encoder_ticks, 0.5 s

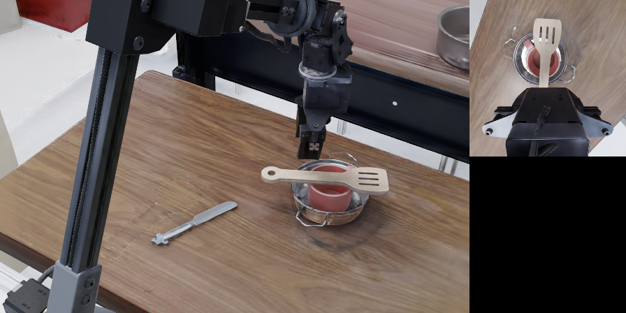R joints -1 24 3 -1 62 57, 370 -7 111, -1 1 -100, -84 -54 1, 36. Camera -173 -265 589, 64 42 -64, 55 -83 0
2034,2323,2077,2041,2758,2691,36

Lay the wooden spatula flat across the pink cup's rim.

done
